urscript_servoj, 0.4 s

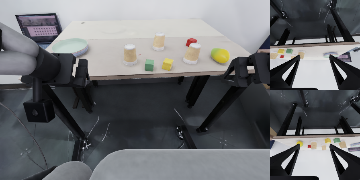R joints 59 89 124 -131 28 -67 -91, 319 -232 122, 55 6 -83, -6 100 3, 89. L joints 58 89 123 -131 28 -67 -93, 320 239 121, 56 -3 -83, 4 100 -1, 89. Torso joints 407. Base. Camera 65 61 341, 70 0 -72, 0 -100 0
servoj([1.0283, 1.5498, 2.1656, -2.2873, 0.4839, -1.1694, -1.5924]) # right
rq_move(2) # right
servoj([1.0164, 1.5477, 2.1530, -2.2866, 0.4826, -1.1751, -1.6231]) # left
rq_move(2) # left
set_torso([0.407])
set_base([0.000, 0.000, 0.0000])

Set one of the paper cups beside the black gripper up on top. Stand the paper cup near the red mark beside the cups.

servoj([1.0287, 1.5535, 2.1654, -2.2840, 0.4814, -1.1694, -1.5912]) # right
servoj([1.0213, 1.5491, 2.1584, -2.2841, 0.4840, -1.1751, -1.6235]) # left
set_torso([0.434])
set_base([0.000, 0.000, 0.0004])
